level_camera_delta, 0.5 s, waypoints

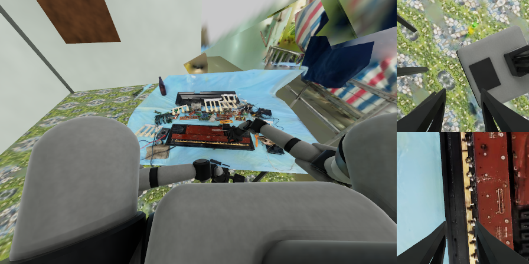R 207 584 482, -42 90 6, 15 0 99, 33. L 135 597 190, 42 89 -17, -38 0 -92, 42. Base. Camera 662, 0 72 69, 100 0 0

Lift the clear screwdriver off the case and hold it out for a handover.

R500500500500500500500 L500500500500499500499 B523502505
